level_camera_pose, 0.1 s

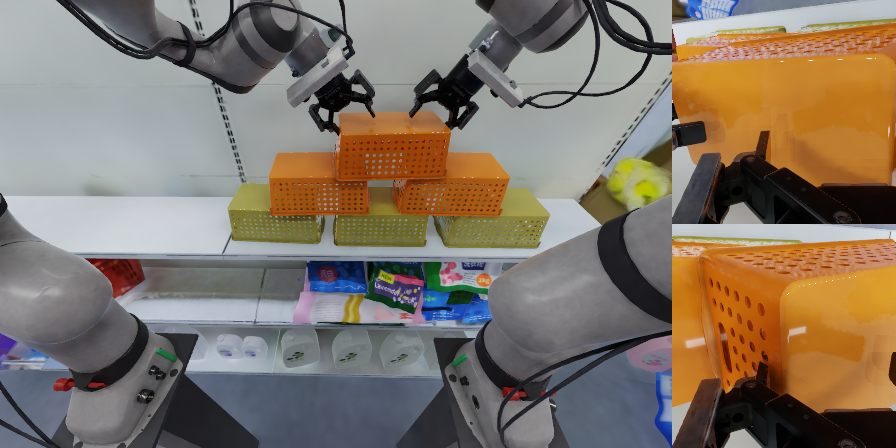R 211 302 658, -55 84 2, -84 -55 1, 88. L 51 298 648, 58 81 0, -81 58 4, 88. Camera 643, -1 69 72, 100 1 0
R553575414445584502416445501088 L513574412558581500419558504088

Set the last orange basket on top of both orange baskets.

R552576413441580502420441498088 L513576414560580500420559505088
